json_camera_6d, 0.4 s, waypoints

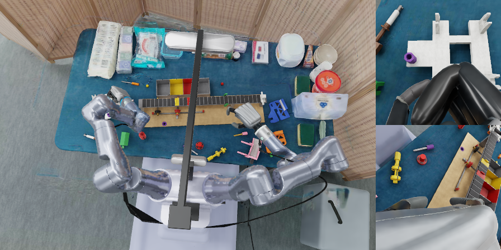R 193 -27 1199, -61 24 75, -48 -87 -11, 39, tips -13 96 123, -23 134 135, -28 81 85, -45 82 78, -63 85 73. L -362 -99 1347, -41 51 76, -23 -86 46, 24, tips -5 93 119, 14 119 146, 16 84 79, 34 89 74, 51 87 66. Camera 1304, 0 -29 -96
{"right": {"position": [0.193, -0.027, 1.199], "rotation": [-0.628, 0.431, -0.648, -0.479, -0.870, -0.115], "gripper": 0.039, "thumb": [-0.013, 0.096, 0.123], "index": [-0.023, 0.134, 0.135], "middle": [-0.028, 0.081, 0.085], "ring": [-0.045, 0.082, 0.078], "little": [-0.063, 0.085, 0.073]}, "left": {"position": [-0.362, -0.099, 1.347], "rotation": [-0.882, -0.016, -0.470, -0.227, -0.861, 0.455], "gripper": 0.024, "thumb": [-0.005, 0.093, 0.119], "index": [0.014, 0.119, 0.146], "middle": [0.016, 0.084, 0.079], "ring": [0.034, 0.089, 0.074], "little": [0.051, 0.087, 0.066]}}

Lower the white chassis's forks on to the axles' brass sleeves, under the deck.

{"right": {"position": [0.193, -0.027, 1.199], "rotation": [-0.628, 0.433, -0.647, -0.480, -0.869, -0.116], "gripper": 0.044, "thumb": [-0.013, 0.096, 0.122], "index": [-0.023, 0.133, 0.135], "middle": [-0.028, 0.081, 0.085], "ring": [-0.045, 0.082, 0.078], "little": [-0.063, 0.085, 0.073]}, "left": {"position": [-0.366, -0.095, 1.353], "rotation": [-0.882, -0.010, -0.472, -0.233, -0.860, 0.454], "gripper": 0.000, "thumb": [-0.006, 0.095, 0.112], "index": [0.014, 0.110, 0.142], "middle": [0.016, 0.084, 0.079], "ring": [0.034, 0.089, 0.074], "little": [0.051, 0.087, 0.066]}}
